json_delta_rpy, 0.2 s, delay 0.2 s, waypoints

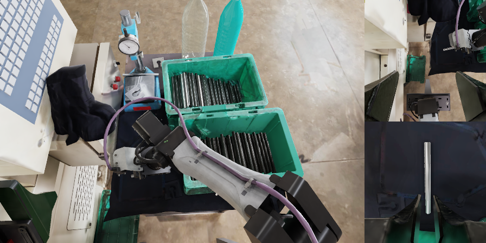R 266 72 61, -5 52 -85, 98 18 5, 18. L 155 234 369, 81 -1 -59, -1 -100 0, 87. Camera 107 -10 706, 43 -2 -90, -5 -100 0

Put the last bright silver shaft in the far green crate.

{"right": {"position": {"x": -5.0, "y": 23.1, "z": -8.1}, "rotation": {"roll": 3.3, "pitch": 2.0, "yaw": 3.3}}, "left": {"position": {"x": 0.5, "y": -0.1, "z": 0.6}, "rotation": {"roll": 0.0, "pitch": 0.0, "yaw": 0.3}}}
